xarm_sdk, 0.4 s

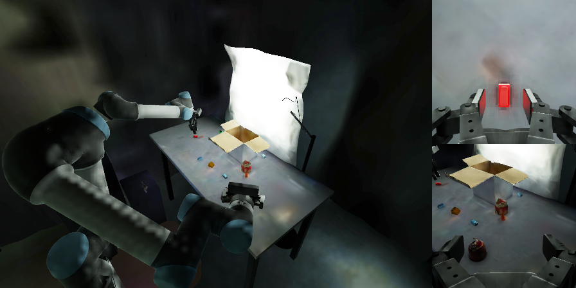R 575 -433 292, 68 61 -41, 67 -74 0, 85. L 855 393 64, 15 -15 -98, -71 -70 0, 41. Camera 176 -805 873, 49 67 -57, 81 -59 0
right.set_servo_cartesian([575.5, -432.8, 291.9, 179.8, -65.8, 42.1])
right.set_gripper_position(848)
left.set_servo_cartesian([854.8, 393.5, 63.6, 180.0, -12.4, -45.4])
left.set_gripper_position(411)

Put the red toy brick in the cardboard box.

right.set_servo_cartesian([575.5, -432.8, 291.8, 179.7, -65.8, 42.2])
right.set_gripper_position(850)
left.set_servo_cartesian([855.9, 395.1, 53.0, 179.9, -11.9, -45.6])
left.set_gripper_position(412)
